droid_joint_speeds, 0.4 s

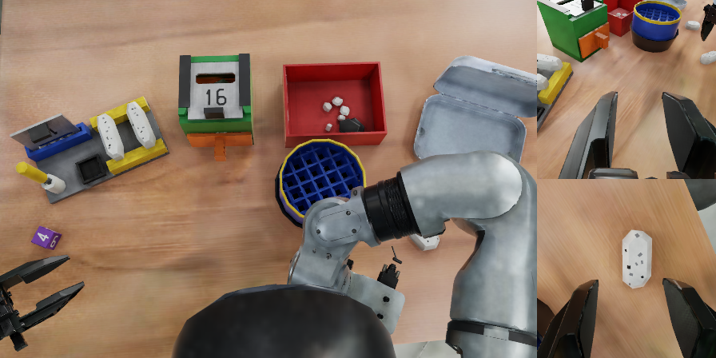R joints -100 -34 96 -23 -22 -53 71, 116 -70 52, -11 -22 -97, -88 47 0, 44. L joints 46 62 44 -8 -60 -6 -79, 147 247 151, 48 -81 -34, -85 -53 7, 32. Camera 113 16 689, 25 -1 -97, -4 -100 0

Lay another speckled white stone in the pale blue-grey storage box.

[0.01, 0.00, -0.01, 0.01, -0.01, -0.01, 0.01, 0.45, 0.00, 0.00, 0.00, 0.00, 0.00, 0.00, 0.00, 0.62]
